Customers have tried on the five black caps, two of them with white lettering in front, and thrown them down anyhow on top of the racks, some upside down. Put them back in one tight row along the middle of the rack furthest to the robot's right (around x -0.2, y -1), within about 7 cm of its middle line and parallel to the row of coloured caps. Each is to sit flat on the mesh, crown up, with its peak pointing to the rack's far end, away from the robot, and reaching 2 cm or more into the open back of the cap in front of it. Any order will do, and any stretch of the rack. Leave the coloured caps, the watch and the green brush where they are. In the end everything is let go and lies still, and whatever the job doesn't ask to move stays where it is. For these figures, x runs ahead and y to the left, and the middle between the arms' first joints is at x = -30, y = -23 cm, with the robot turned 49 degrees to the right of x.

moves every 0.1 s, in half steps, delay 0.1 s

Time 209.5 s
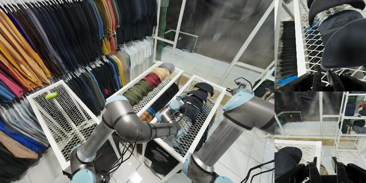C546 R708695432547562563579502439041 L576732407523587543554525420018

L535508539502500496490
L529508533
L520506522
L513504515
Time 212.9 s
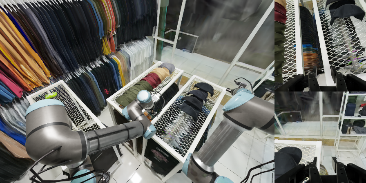C546 R708695432547562563579502439041 L517696380523593527562508422041

L272490398461470491500
L274494394459466488500
L277496390457462486500
L279496384457456484500
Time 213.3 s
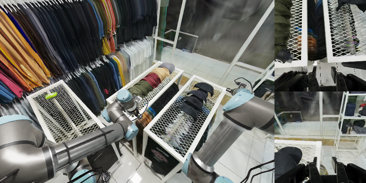C546 R708695432547562563579502439041 L490695368524596515571493430041

L282496380458452480500
L284496377458446478500
L288494373460440474500
L290492371464432473500
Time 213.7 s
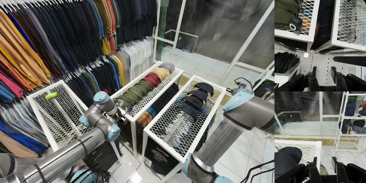C546 R708695432547562563579502439041 L463694354529596503582476448041

L295492368468426471500
L297492366475418470500
L299492366483412470500
L301496362490406475500
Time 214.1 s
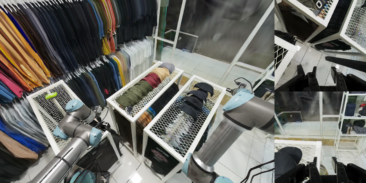C546 R708695432547562563579502439041 L438693339540592500589461478041

L303500360498402480500
L310506353503398486500
L318510350508396495500
L329516340510396503500
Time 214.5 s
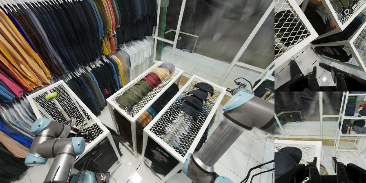C546 R708695432547562563579502439041 L414692322545588515587453515041

L340518335511396509500
L353522324511396517500
L362524315508396523500
L377524300501398530500
